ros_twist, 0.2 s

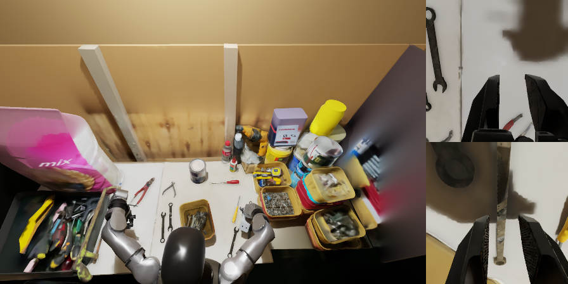R 304 -265 16, 19 -7 -98, 36 93 0, 24. L 206 336 132, -18 -4 -98, -18 98 -1, 21. Camera -50 -61 1051, 66 0 -75, 3 -100 2

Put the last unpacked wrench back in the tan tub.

right_twist: {linear: {x: 0.003, y: 0.001, z: -0.021}, angular: {x: 0.00, y: 0.00, z: 0.00}}
right_gripper: {position: 0.025}
left_twist: {linear: {x: 0.000, y: 0.000, z: 0.000}, angular: {x: 0.00, y: 0.00, z: 0.00}}
left_gripper: {position: 0.021}
